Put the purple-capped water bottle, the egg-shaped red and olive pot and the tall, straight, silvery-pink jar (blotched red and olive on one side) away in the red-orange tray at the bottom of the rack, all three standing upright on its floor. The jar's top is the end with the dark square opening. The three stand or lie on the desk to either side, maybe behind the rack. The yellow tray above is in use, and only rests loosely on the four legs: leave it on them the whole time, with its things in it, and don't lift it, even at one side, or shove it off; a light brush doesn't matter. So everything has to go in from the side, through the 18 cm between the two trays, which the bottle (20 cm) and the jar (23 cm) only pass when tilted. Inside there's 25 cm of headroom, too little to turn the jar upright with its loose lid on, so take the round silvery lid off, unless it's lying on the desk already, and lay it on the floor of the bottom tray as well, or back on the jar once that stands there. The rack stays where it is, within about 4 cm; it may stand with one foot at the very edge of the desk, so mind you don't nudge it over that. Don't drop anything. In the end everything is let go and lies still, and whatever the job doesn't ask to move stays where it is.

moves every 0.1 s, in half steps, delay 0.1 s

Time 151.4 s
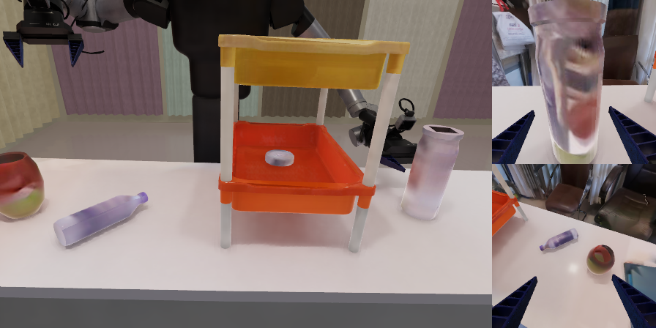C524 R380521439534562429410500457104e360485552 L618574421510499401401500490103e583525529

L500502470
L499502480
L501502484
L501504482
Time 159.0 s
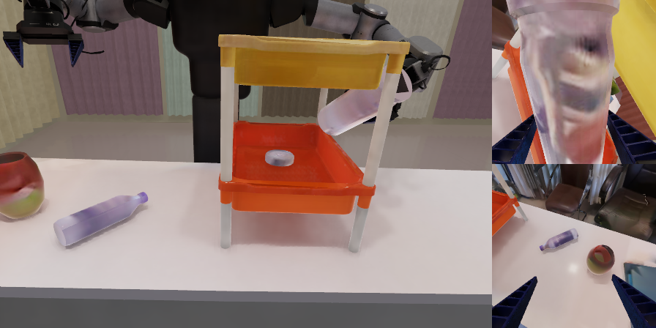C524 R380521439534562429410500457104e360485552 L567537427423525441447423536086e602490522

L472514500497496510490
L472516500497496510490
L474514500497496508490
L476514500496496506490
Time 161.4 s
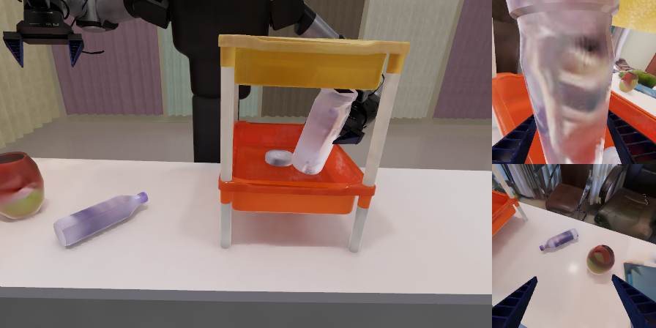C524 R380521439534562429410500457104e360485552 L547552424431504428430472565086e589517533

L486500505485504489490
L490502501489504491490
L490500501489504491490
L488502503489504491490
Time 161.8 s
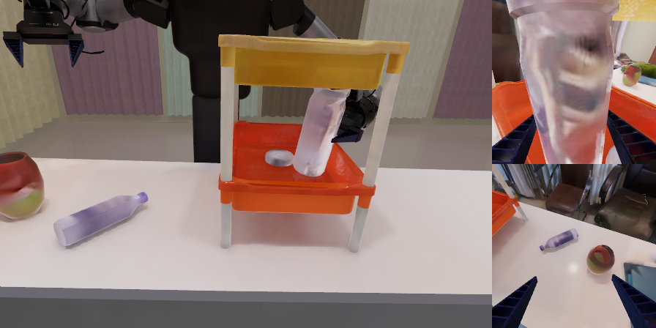C524 R380521439534562429410500457104e360485552 L545553425430503429430484569086e588520534

L488502503488502493490
L488502503490502493490
L490502503490504493490
L490502503490504493490
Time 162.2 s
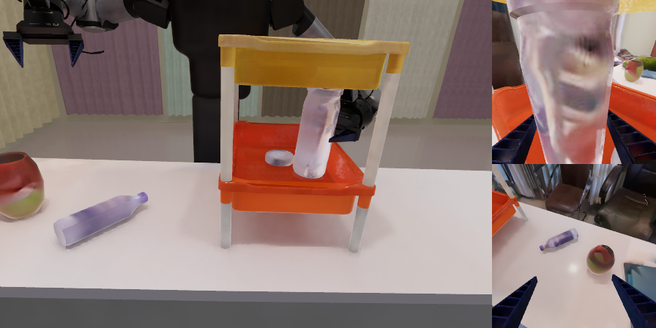C524 R380521439534562429410500457104e360485552 L544554425429501430430494571086e586522534

L490502503490504493490
L490500503492502495490
L494502502
L494506502
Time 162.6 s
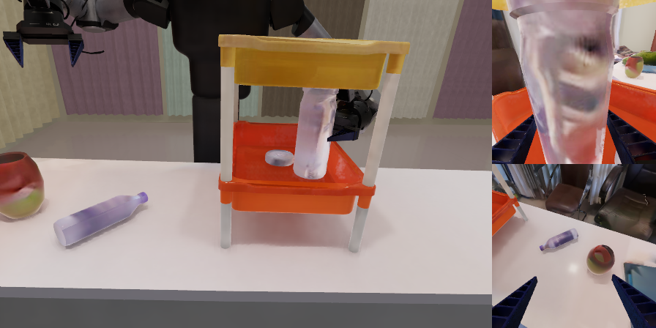C524 R380521439534562429410500457104e360485552 L543554425428500430430499572086e585523533

L494506502
L494502502
L494500504
L492500503
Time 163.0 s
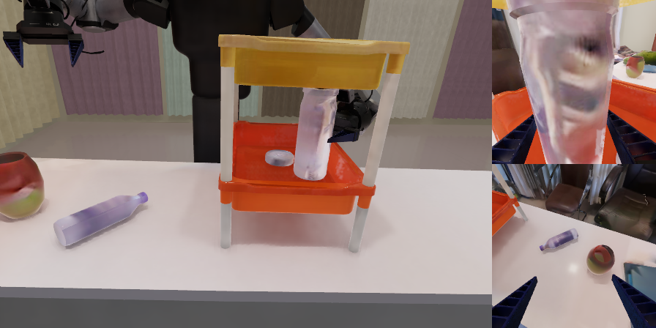C524 R380521439534562429410500457104e360485552 L543555425429500430430500571086e585523533

L492500503
L494502504
L496502504
L496500502
hold
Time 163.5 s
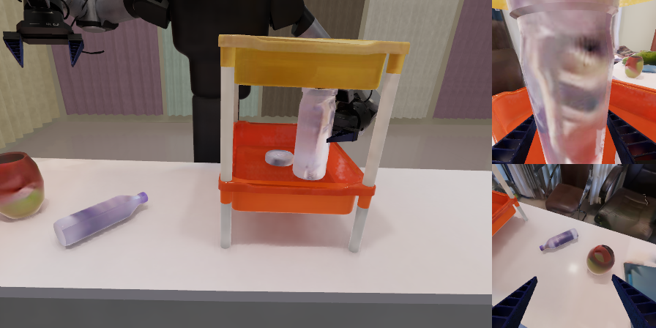C524 R380521439534562429410500457104e360485552 L543555425428500430430500572086e585523533

hold
hold
hold
L500500500500500500516
L500500500500500500516
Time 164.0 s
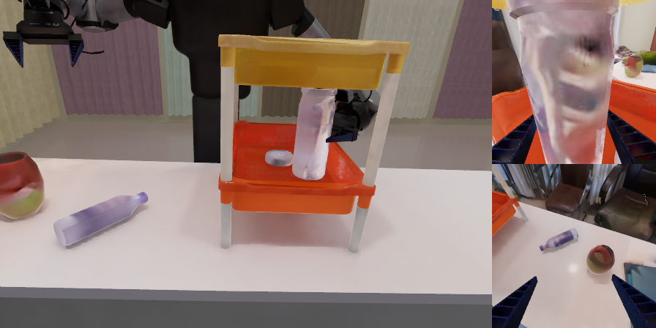C524 R380521439534562429410500457104e360485552 L542555425428500431431500572086e585523533

L500500500500500500514
hold
hold
hold
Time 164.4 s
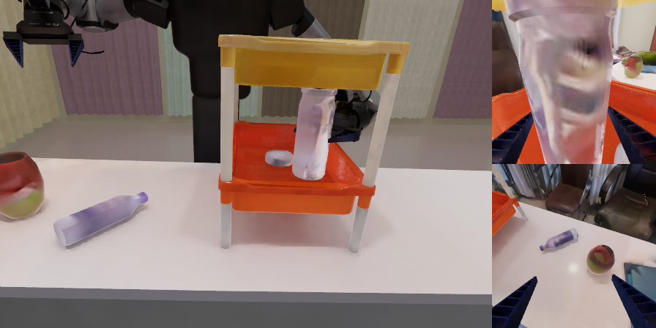C524 R380521439534562429410500457104e360485552 L542554425428500431431500572100e585523533

hold
L509502509
L519500515
L527500520
L527498520
L525500520
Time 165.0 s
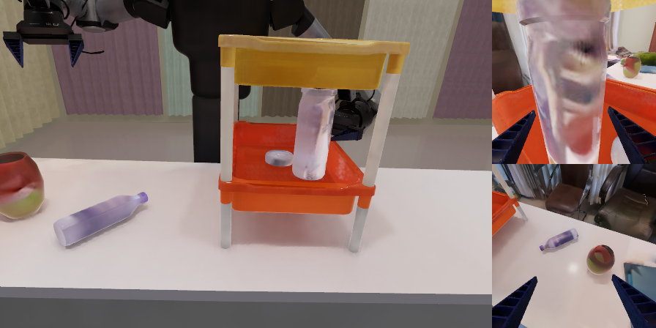C524 R380521439534562429410500457104e360485552 L546554429428499431431500572100e586522535

L525498520
L527498520
L519500513
L519502513502498498500
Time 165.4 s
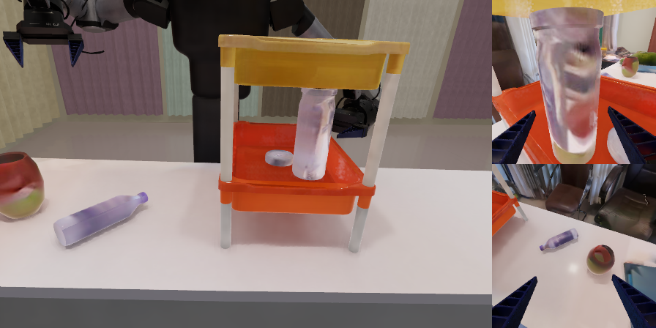C524 R380521439534562429410500457104e360485552 L550553432428499431431500572100e587521538

L523498516
L527498518
L527498518500498498500
L527500518
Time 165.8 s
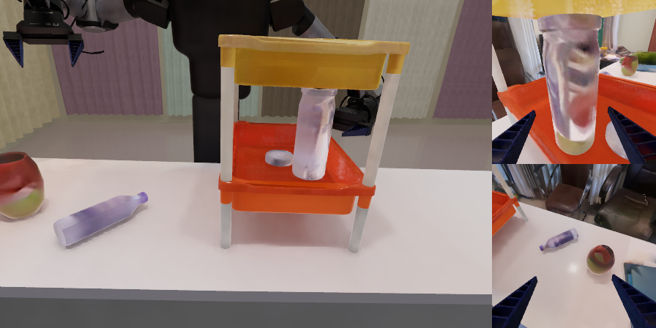C524 R380521439534562429410500457104e360485552 L554553435428500430430499572100e587519540

L525498518
L519498511
L523502512502498496500
L527502512502496496500
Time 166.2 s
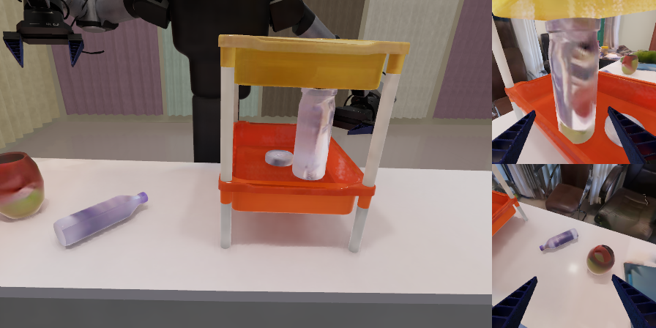C524 R380521439534562429410500457104e360485552 L558553438429501430430500571100e588518541

L529502514
L527504514502496498500
L527504512
L523502512
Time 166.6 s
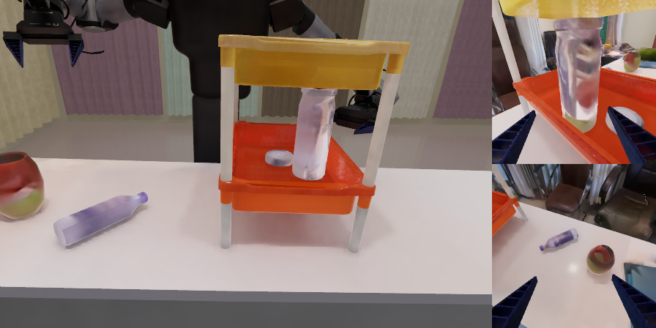C524 R380521439534562429410500457104e360485552 L563553440431503428428500569100e589516543

L516500507
L516502505500496500500
L518504505502494500500
L518506505502494500500
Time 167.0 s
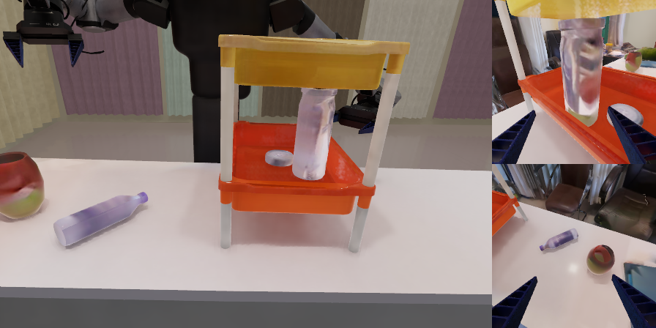C524 R380521439534562429410500457104e360485552 L566553442432503427427500568100e589515544

L516506505502494500500
L516504503
L514504503500496502500
L514502503500496502500
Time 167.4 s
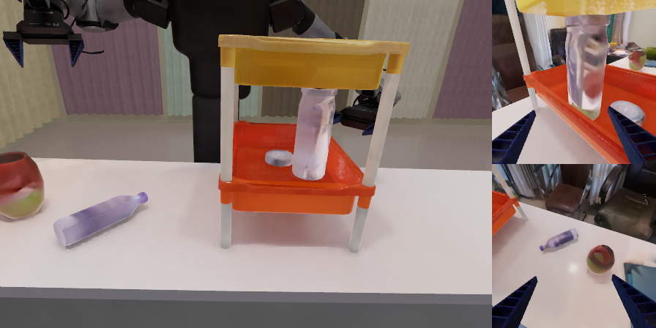C524 R380521439534562429410500457104e360485552 L569555443434503425425498566100e589515545

L512502503
L510502503502496500500
L510502503
L508502503
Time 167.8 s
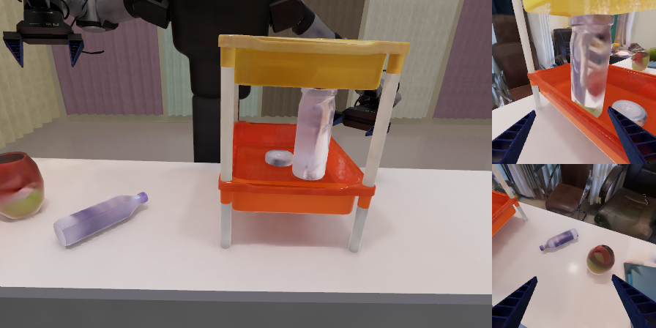C524 R380521439534562429410500457104e360485552 L571555443436503423423497564100e589515546

L508502503500498500500
L510502503
L510502503500496500500
L510502503
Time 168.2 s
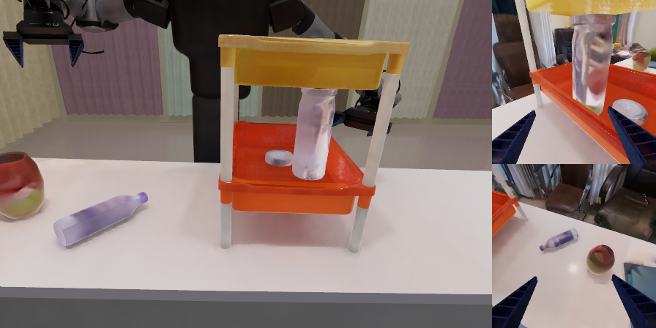C524 R380521439534562429410500457104e360485552 L573555444437503422422497563100e589515546

L508502503500498502500
L508502503500498502500
L508502501
L508502503502496500500
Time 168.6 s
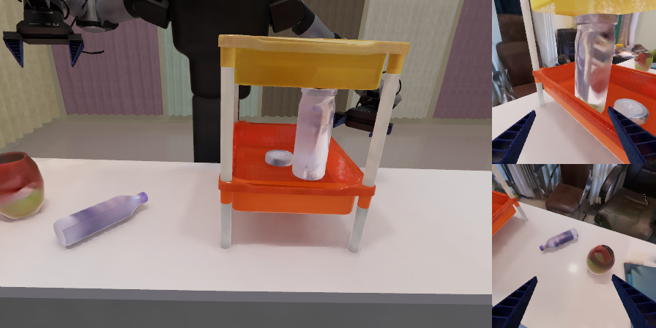C524 R380521439534562429410500457104e360485552 L574556444438503421421496562100e588516546

L506500500
hold
hold
hold
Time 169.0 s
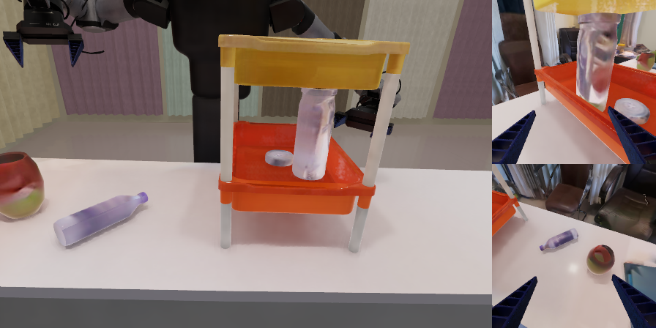C524 R380521439534562429410500457104e360485552 L575556444439503421421496561100e588515547

hold
R500502500500502496500e500502500
R500504498503508486500e500506498
R498510494508516472500e500510496
R497512490511524461500e501516492
R495518488513530449500e501522492
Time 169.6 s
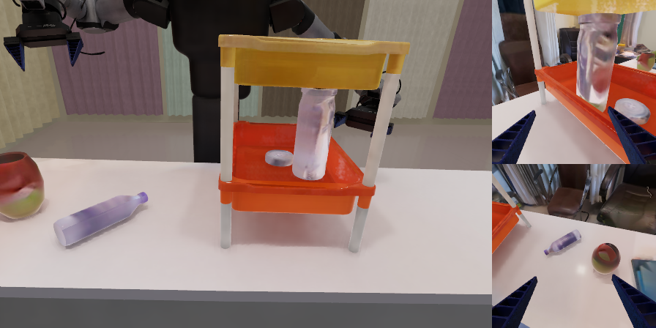C524 R380522438536560429407515465104e360486551 L575556444439503421420496560100e588515547

R493522484516536439500e503528490
R489526481521540431500e503530488
R489530477523542423500e503532484
R486534475527546418500e503536482
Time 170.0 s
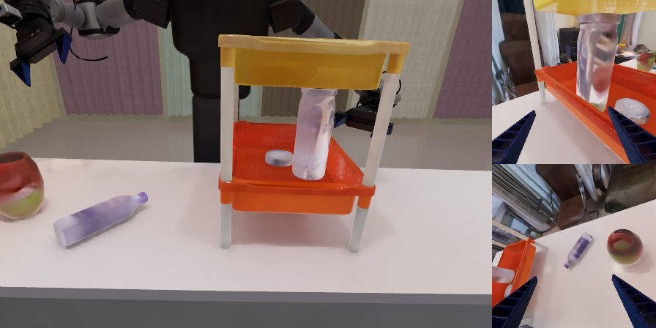C524 R379526435543551425420559494104e361492549 L575556444439503421420496560100e588515547

R482540475532548412500e505538480
R478546472532548410500e505538478
R476554470534548410500e508538476
R474558472536546410500e508538472
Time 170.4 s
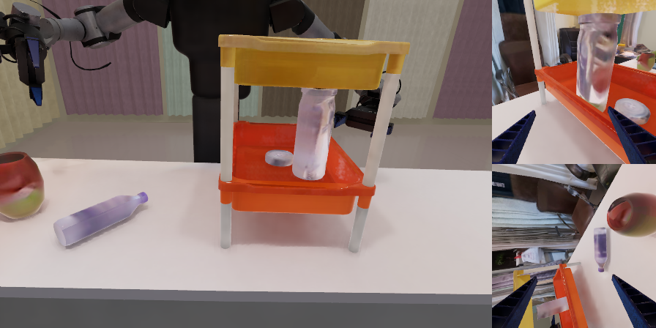C524 R376534430545539420476592532104e362499545 L575556444439503421420496560100e588515547

R474564472538544410500e508538470
R472570474538542414500e510536471
R473572476535540418500e510534473
R473574480535540424500e512530475
